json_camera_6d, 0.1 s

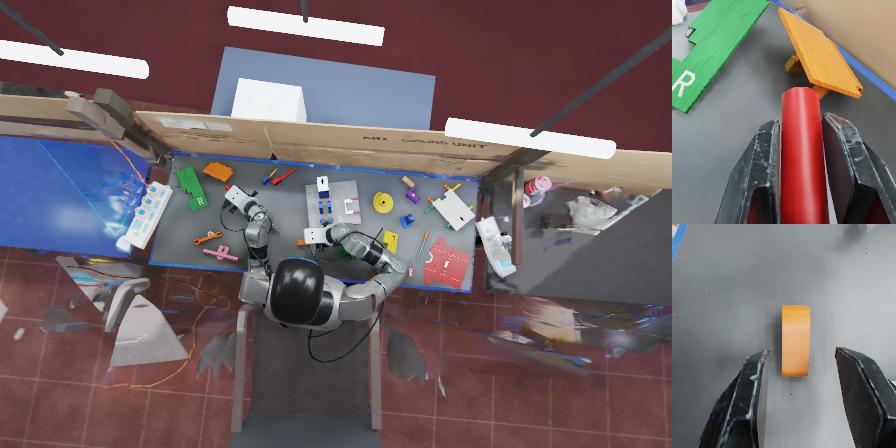R -92 55 1231, -72 18 68, -10 -98 14, 32. L -352 -112 1239, -69 -54 48, 64 -76 7, 19. Camera 1270, 0 -15 -99
{"right": {"position": [-0.092, 0.055, 1.231], "rotation": [-0.691, -0.033, -0.722, -0.104, -0.984, 0.145], "gripper": 0.032}, "left": {"position": [-0.352, -0.112, 1.239], "rotation": [-0.332, -0.355, -0.874, 0.643, -0.763, 0.066], "gripper": 0.019}}

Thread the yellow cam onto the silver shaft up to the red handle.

{"right": {"position": [-0.092, 0.055, 1.231], "rotation": [-0.690, -0.032, -0.723, -0.105, -0.984, 0.143], "gripper": 0.033}, "left": {"position": [-0.320, -0.145, 1.185], "rotation": [-0.276, -0.142, -0.950, 0.718, -0.688, -0.106], "gripper": 0.000}}
